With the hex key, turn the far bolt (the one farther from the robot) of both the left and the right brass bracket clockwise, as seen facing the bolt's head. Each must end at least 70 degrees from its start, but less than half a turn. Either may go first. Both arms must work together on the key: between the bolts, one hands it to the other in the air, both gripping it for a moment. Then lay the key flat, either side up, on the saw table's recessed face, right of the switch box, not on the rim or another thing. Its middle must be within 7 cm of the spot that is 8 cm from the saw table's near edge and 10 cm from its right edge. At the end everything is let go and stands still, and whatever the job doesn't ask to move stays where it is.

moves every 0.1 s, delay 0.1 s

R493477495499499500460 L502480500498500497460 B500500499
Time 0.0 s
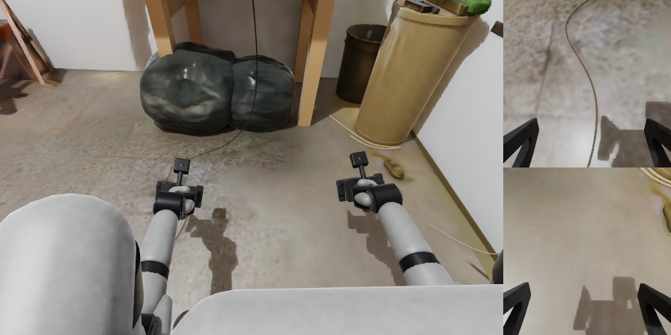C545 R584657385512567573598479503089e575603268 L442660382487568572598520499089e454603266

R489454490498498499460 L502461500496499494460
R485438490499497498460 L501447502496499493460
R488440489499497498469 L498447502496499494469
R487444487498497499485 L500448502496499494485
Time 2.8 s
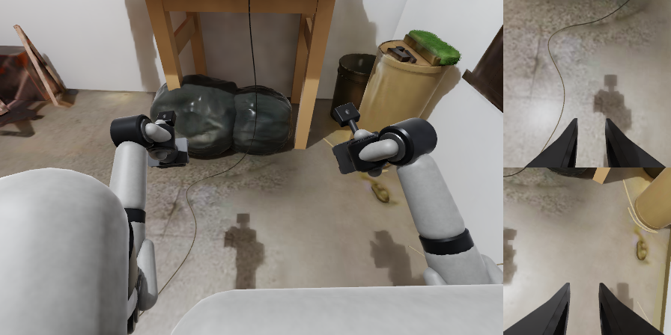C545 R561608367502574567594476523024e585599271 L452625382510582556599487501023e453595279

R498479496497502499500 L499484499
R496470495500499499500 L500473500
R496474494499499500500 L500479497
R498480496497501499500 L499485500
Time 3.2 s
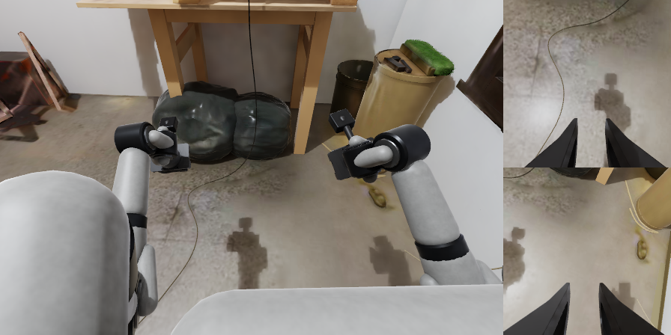C546 R551608365501574567594476526024e577599270 L445627380509583555599487502023e446595278

R496471495499499499500 L500473501
R495473494497501499500 L500479498
R493459493502497500500 L501464499
R496470494499499499500 L500472500
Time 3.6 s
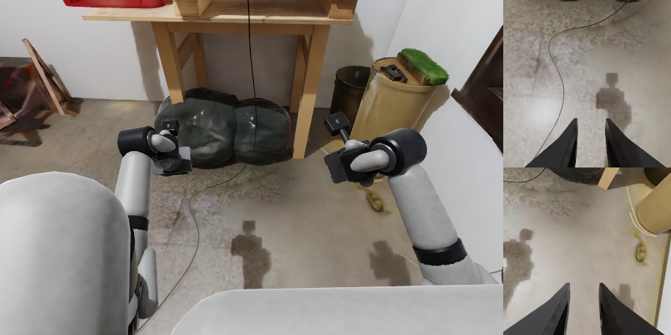C545 R554611363500575567593476527024e582601268 L451631380510583555599487502023e451597277

R498479496495502498500 L500483500
R496472494499499499500 L501475500e506469499
R496473494499500500500 L501479498e506470498
R498478496496502498500 L502483501
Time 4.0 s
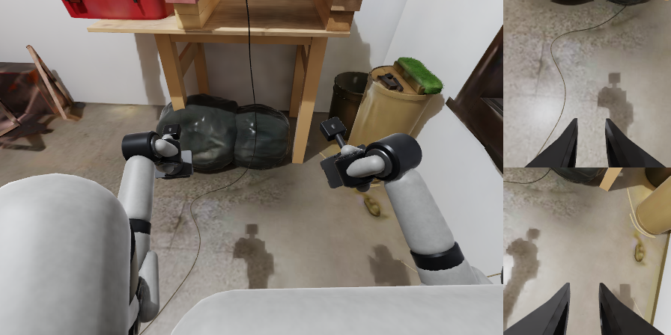C545 R552613363499575566592476529024e583603269 L452635382509583555599488502023e453599278

R496471495499499499500 L500471501
R496473494499500499500 L501478497
R498479496496502498500 L501484500
R496471494499499499500 L502473501
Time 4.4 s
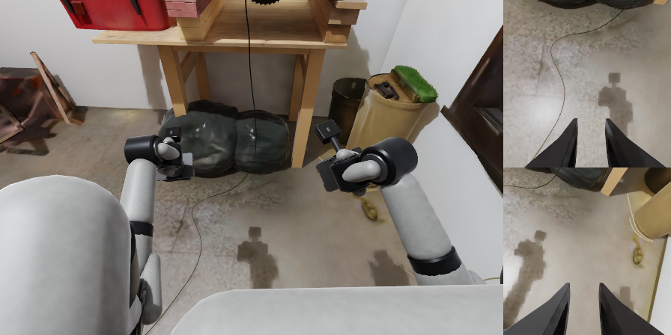C545 R548616361499576565592475530024e580604267 L451638382509583556599488502023e452600277

R496473494499500500500 L501478498
R498479497497502498500 L500483500
R497472495499499499500 L501472501
R495473494498499500500 L502477499
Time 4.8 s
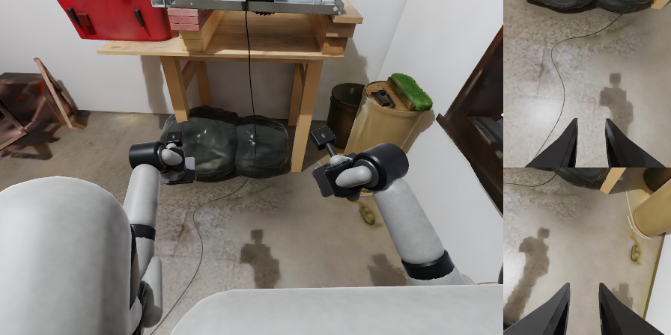C545 R547614358500577564592475531024e579600265 L452638380509583556599488502023e453595275

R498479497497502499500 L500484500
R496471494499499499500 L501473500
R495471493497500499500 L501476499
R492459493502497500500 L502463501
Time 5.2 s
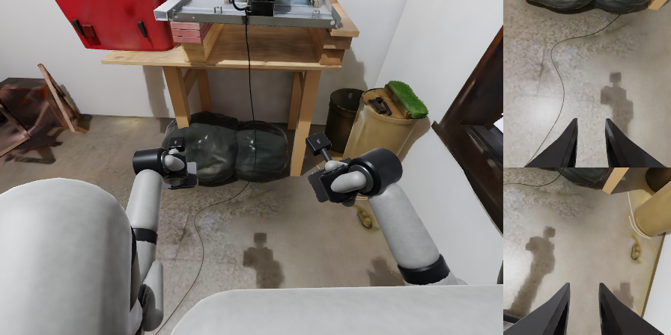C545 R541622353498578563591475533024e575607261 L449648377509583555599488502023e450602272

R496471495499500499500 L501473501
R499480496495502498500 L501482501
R497472494499500499500 L501474500
R496472494499500499500 L502476499
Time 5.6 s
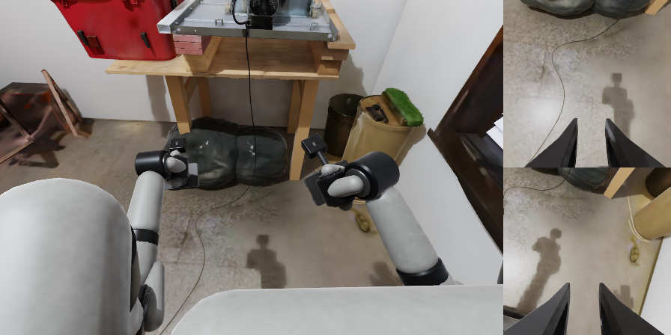C546 R546620353497578562590475535024e582604262 L456646378509583556599488503023e458599272

R498478497496502498500 L501483501
R497472495499499499500 L502473501
R496472495498499500500 L502475500e507469500
R498478497497502498500 L501481502e507469500
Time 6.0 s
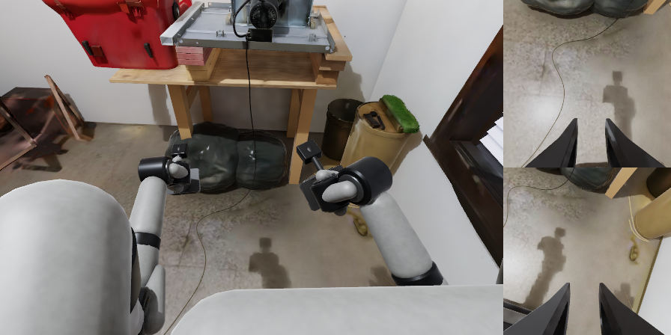C546 R540624350498579561590475536024e577607259 L453652377509583555599488502023e454601271

R497471495499500499500 L503472501
R494472494499499500500 L500476498
R497479497497501499500 L501482501
R497471495499499499500 L500473501
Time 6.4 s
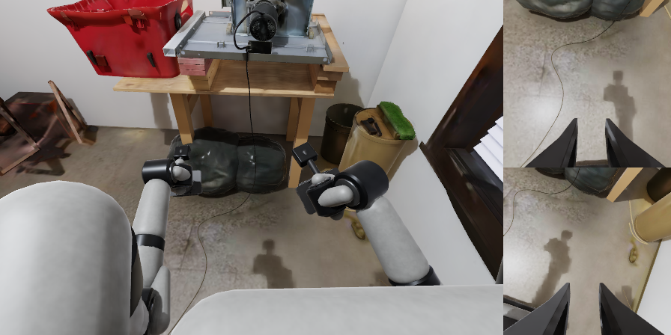C544 R543622351496580560589475538024e583604261 L460651379509583555599488503023e462599273

R495471494497500498500 L503475500
R492458493502497500500 L504461502
R497472495499500499500 L503472501
R499479497496502498500 L501482502
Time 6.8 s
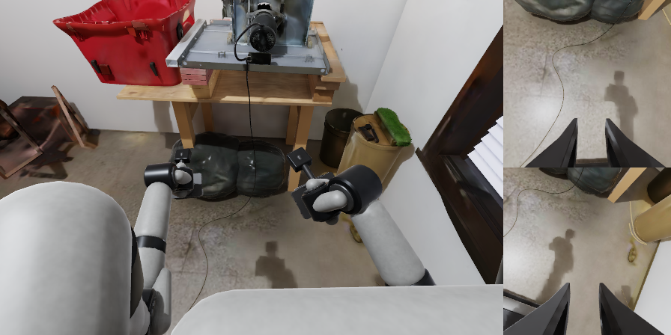C546 R533624347496580560589475539024e572605257 L453654379510583555599488500023e454600272

R498472494499500499500 L502474500
R495472494498499499500 L503475500
R498479497496501498500 L502480503
R501483498499501498500 L502473501
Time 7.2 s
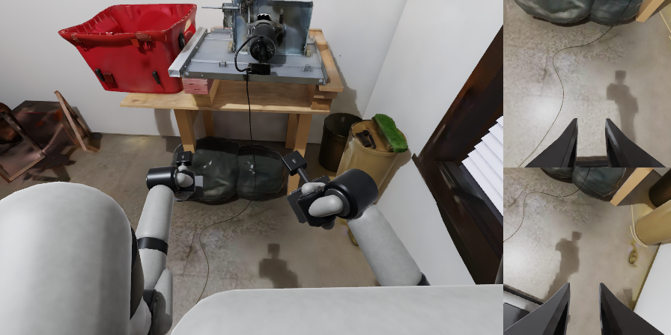C545 R530624346495581559587475542024e572604259 L453655379509583555599488502023e455599273

R498477498502500501500 L502476499
R499485498 L501484503
R503497498 L498498500
R503500498 L498500499
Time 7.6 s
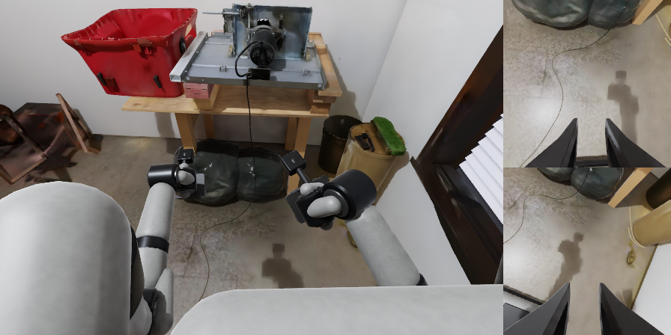C545 R525623349494580560587475542024e569604261 L450654382509583556599488502023e452599275

R503499499 L498500500
R503499500
R503499500
R502499499 L499498500
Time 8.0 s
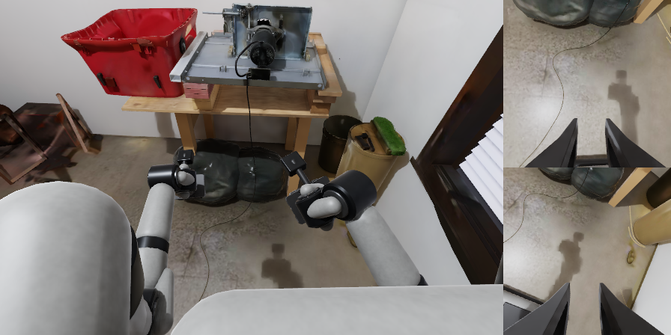C545 R526624349494580560587475542024e569604261 L450654381509583555599488502023e452599275

R502499499
R501498500 L499498501
R501498500 L499498501
R500498500
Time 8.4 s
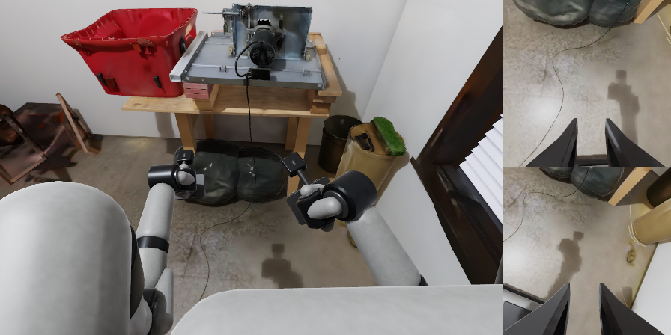C545 R526624348494580559587475542024e569604261 L450654381509583555599488502023e452599275

R500498500
R500498500
R500498500
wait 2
L502497502500501499500e499498501
L509492506500502498500e498495506
L518484513501505496500e496490512
L528474520502508494500e493485518
L535468522501510493500e491479523
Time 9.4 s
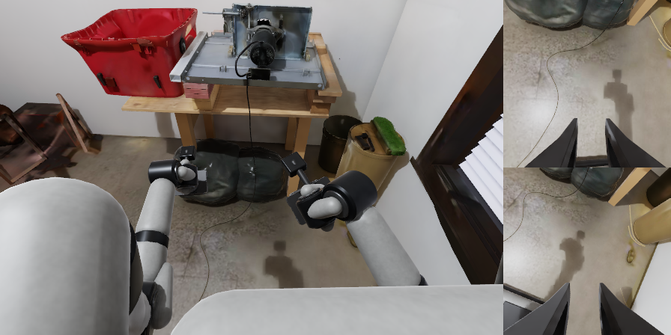C545 R526624348494580559587475542024e569604261 L454651385514582556599484499023e451596278

L539462522500511492500e491474527
L541456522500512492500e490469530
L542451520500513492500e489463531
L540447516498514492500e489458531
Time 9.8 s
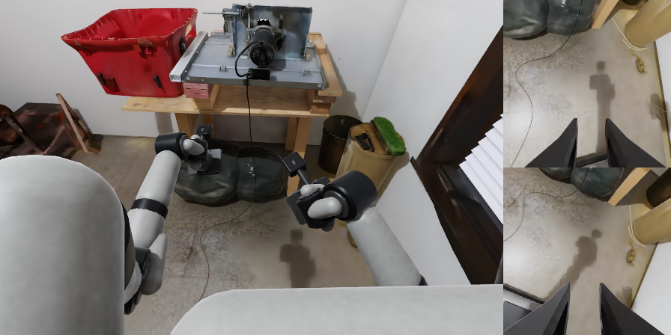C545 R526624348494580559587475542024e569604261 L468639392530579553595473487023e448589287

L535444512497513493500e490453531
L532440508497512494500e490448528
L527439503496511495500e491444525
L518438500495509496500e493441521
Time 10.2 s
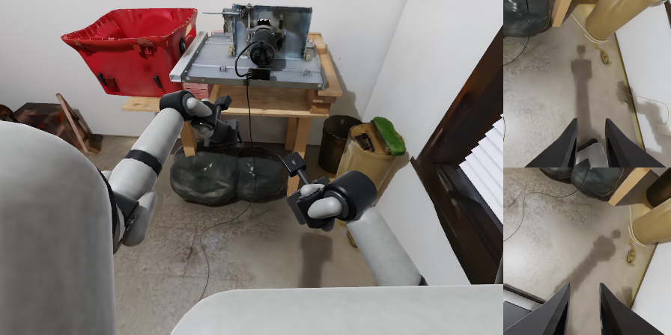C545 R526624348494580559587475542024e569604261 L485619397549576543587460471023e444572299

L510436499495507496500e494439517
L506434497495506497500e496438512
L502432496496504497500e498437507
L498430495497501497500e498438501
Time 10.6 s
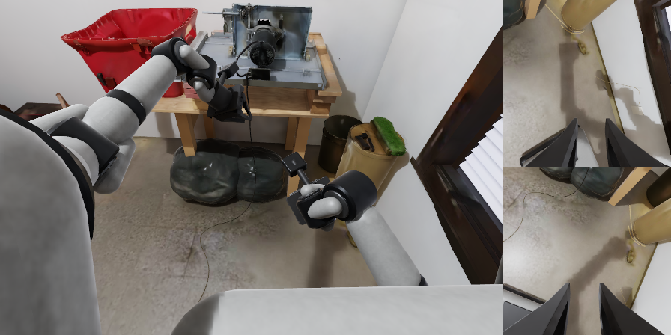C545 R526624348494580559587475542024e569604261 L492593396559575530580450466023e441546306

L494429495497499496500e499440496
L489430495498498497500e501443493
L489431495499497497500e502447489
L490432494500497496500e503452487
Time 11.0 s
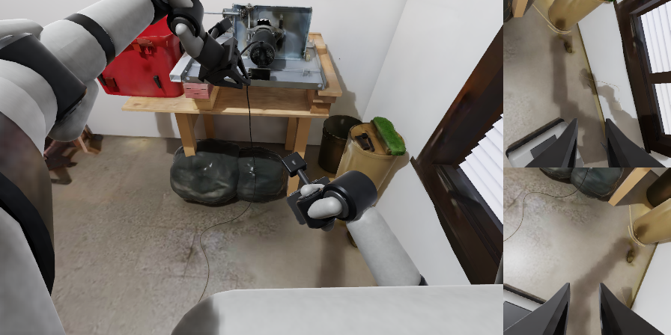C545 R526624348494580559587475542024e569604261 L490566393564572527577444469023e442524305

L490436493501496495500e502457485
L491442493502496495500e501463484
L491449494502496496500e502469486
L492458494502497497500e502476488
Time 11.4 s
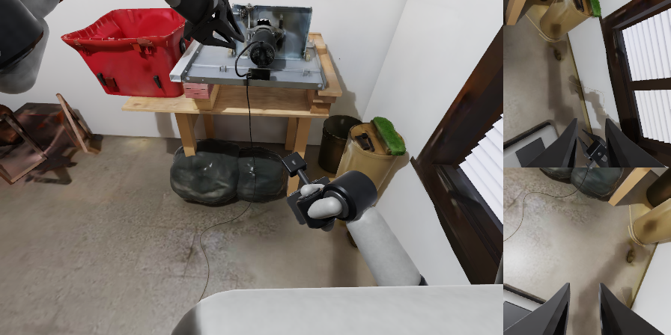C545 R526624348494580559587475542024e569604261 L487542391567567532574439473023e443509300

L494470494501498498500e501482490
L496483496e501489494
L497494498e500495497
L499500498
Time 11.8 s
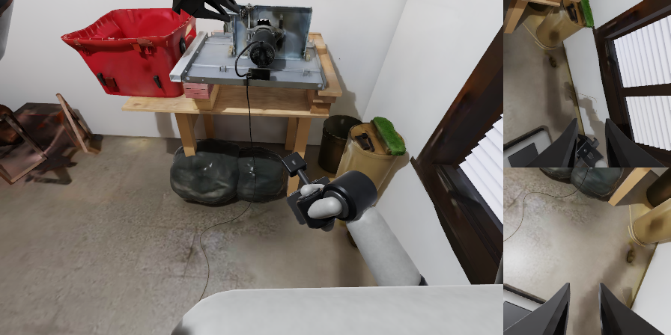C545 R526624348494580559587475542024e569604261 L485532390568564535573437473023e444503297

L500501498
L500501498
hold
R498498501500499500500e501498502
R493495504500497501500e502496507
R485490507500493502500e504493514
R478485511501490502500e507489523
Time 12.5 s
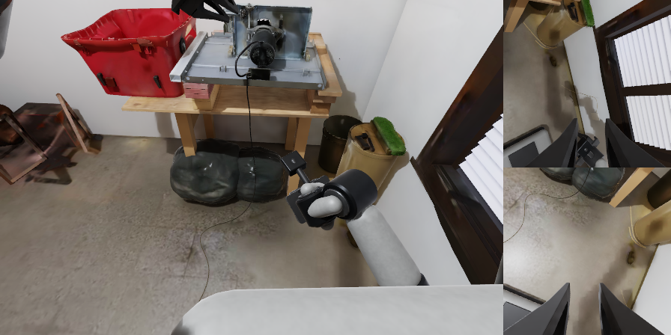C545 R525622349492580560587476544024e570604263 L485532390568564535573437474023e444503297

R471483511500486502500e509485529
R467480511500484502500e510481534
R464476510500482501500e511475539
R463474507499480500500e512469542
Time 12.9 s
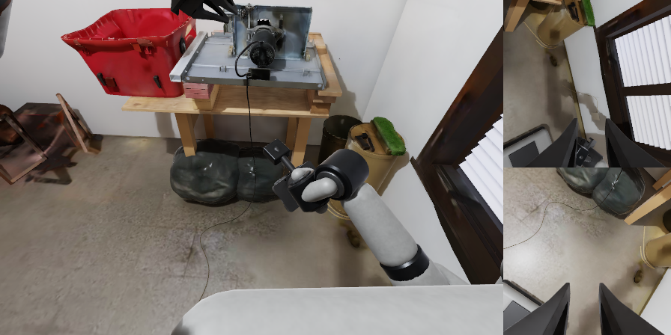C545 R513616352479580556577479560024e573598274 L485532390568565535573437474023e444503297

R465473505498479499500e512463543
R469473502498479497500e512457543
R474474497496479495500e511451542
R480476493495480493500e510445539
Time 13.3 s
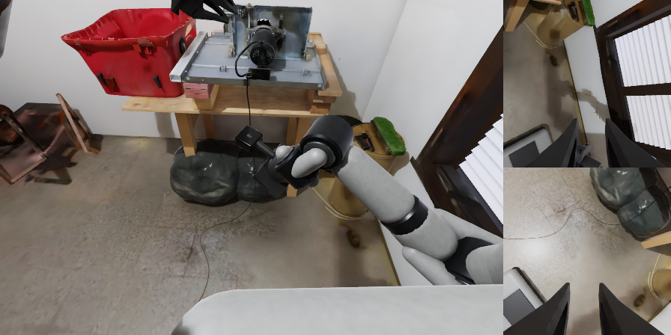C545 R499607352465583544556481581024e576584291 L485532390568565535573437474023e444503297

R487476492494482491500e508440536
R494478490493484490500e506436531
R502477491493487489500e504433525
R509477491493490488500e502431519
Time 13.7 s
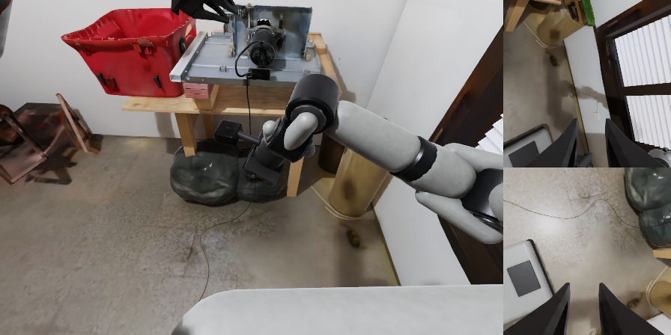C545 R494599346467591526531485594024e578561304 L485532389568565535573437474023e444503297

R513475491492493487500e499430513
R517473492493495487500e497431507
R519471494493498488500e496434500
R520471494494501490500e495437495
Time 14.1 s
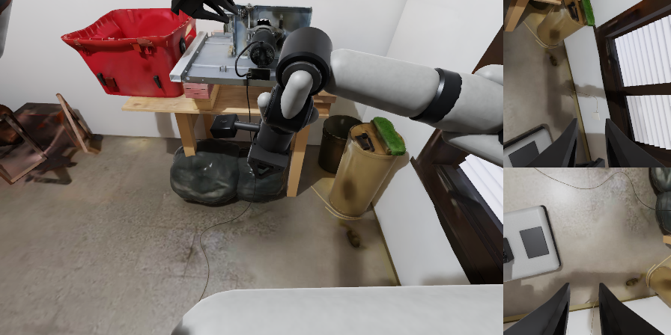C545 R500591341482598512519492598024e578536308 L485532390568565535573437474023e444503297

R520470495495503491500e494442490
R519470495495504492500e493447487
R516470496496505493500e493453486
R513472496497505495500e493459485
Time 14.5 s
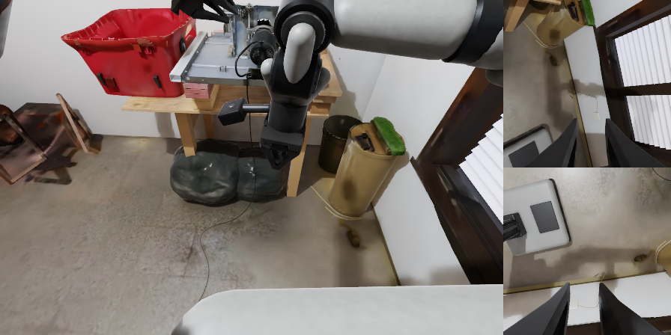C545 R507580338495600504522498597024e576515305 L485532390568565535573437474023e444503297

R510475496498505496500e494466485
R508480497499505498500e495473487
R506484498499503499500e497480489
R504490500e498487493
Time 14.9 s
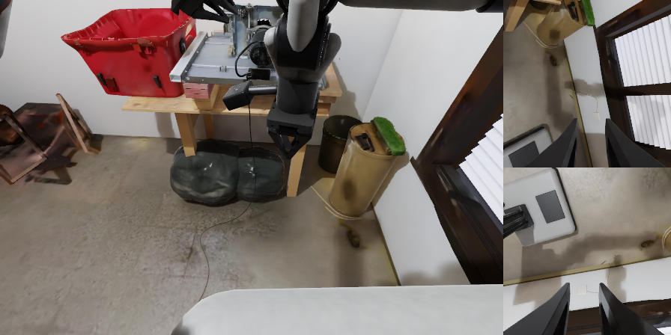C545 R511572335500600500528500596024e574503300 L485532390568565535573437474023e444503297

R502495502e499494497
R501499503
R501499503
R501499502
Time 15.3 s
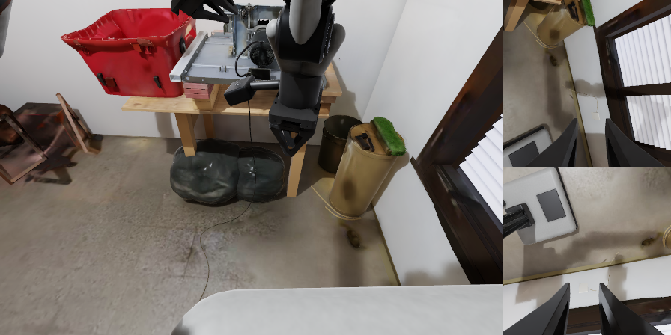C545 R511570335500600500528500596024e574500299 L485532390568565535573437474023e444503297

R501499502
hold
hold
hold
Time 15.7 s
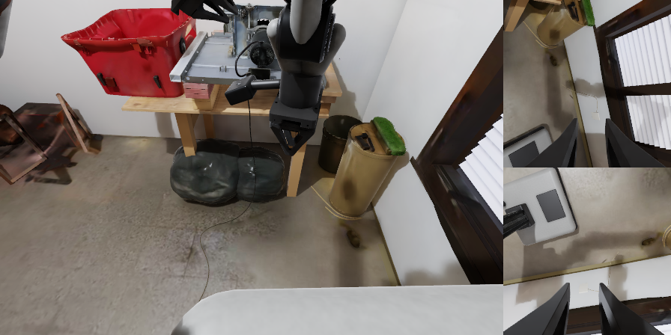C545 R512570336500600500529500596024e574500299 L485532390568565535573437474023e444503297

hold
B505501501
B510502501
B515503502
B518504502
B519505502
B519505502
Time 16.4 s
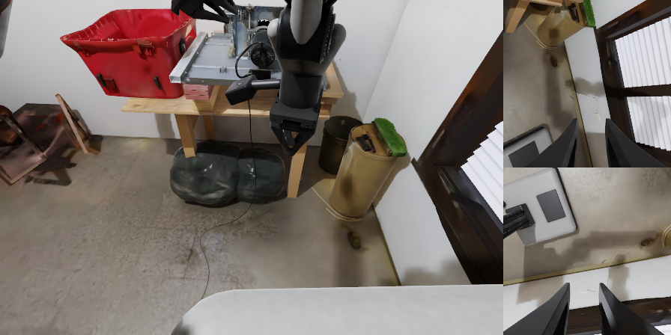C545 R516573335500600500529500596024e578503298 L489535389568565535573437474023e448505296

B519505502
B519505502
B519504502
B519504502
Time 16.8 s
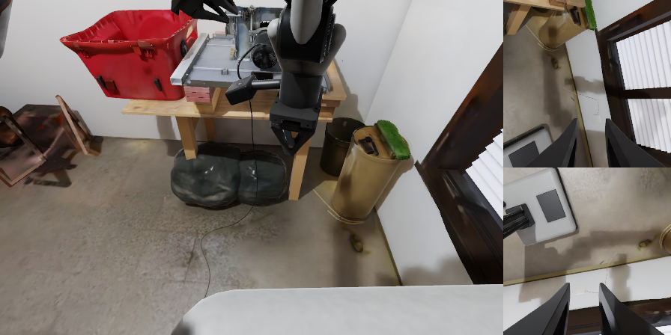C546 R519570334500600500529500596024e581500296 L493532388568565534573437473023e451502295

B519504502
B519505502
B519505502
B519505503
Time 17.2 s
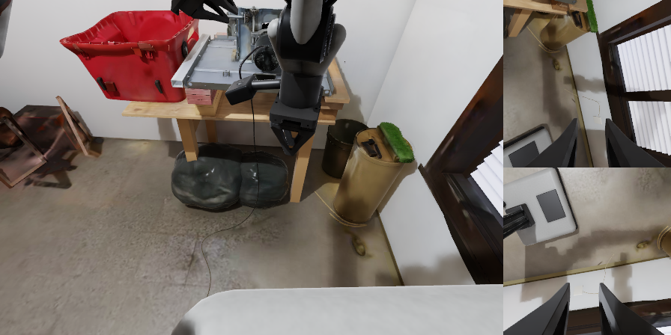C545 R517572332500600500530500595024e578502294 L491533387569565534573437473023e448504294

B519505503
B519505502
B519505502
B519505502
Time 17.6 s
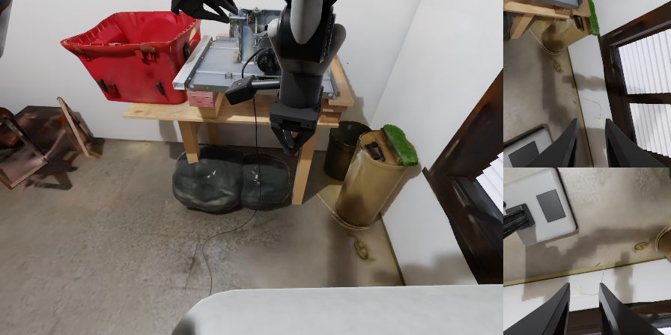C546 R517573332500600500529500596024e579503295 L490534386568565535573437474023e449505293

B519505503
B519504503
B519504503
B519504502
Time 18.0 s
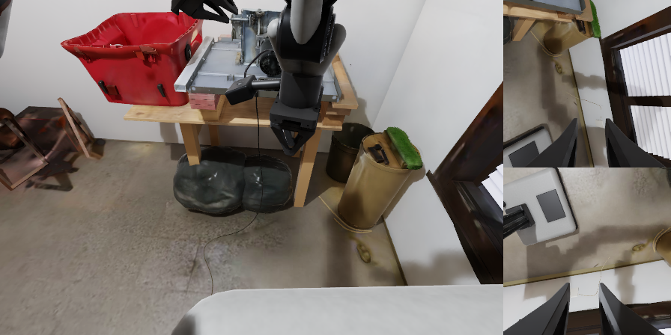C545 R514576333500600500530500595024e575506295 L488537387569565534573437473023e445508295

B519505502
B519505502
B519505502
B519505502
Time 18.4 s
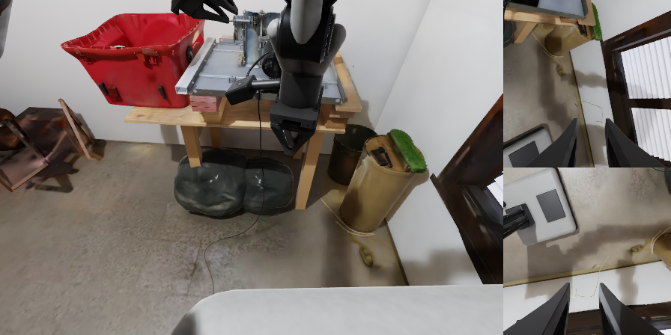C546 R516575332500600500529500596024e577505294 L490536386568565534573437473023e448507293

B519505503
B519505503
B519505503
B519504502
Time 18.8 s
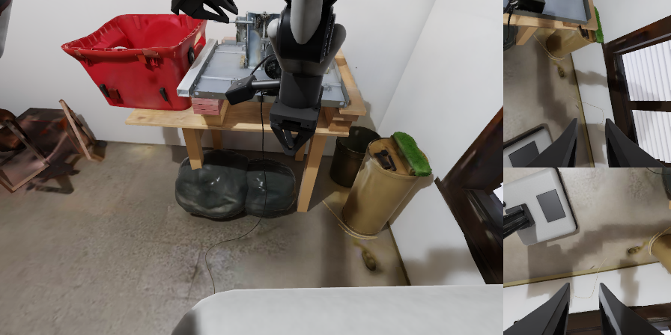C545 R515572334500600500529500596024e577502297 L488533388568565534573437473023e447504296

B519504502
B519504502
B519505502
B519505503
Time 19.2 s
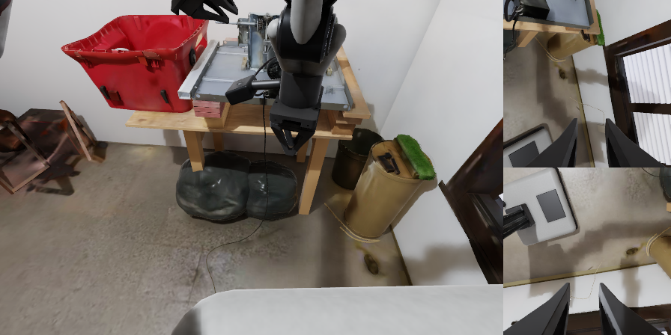C546 R516573335500600500529500596024e578503298 L490534389568565534573437474023e448505297

B519505503
B519505503
B519505502
B519505502
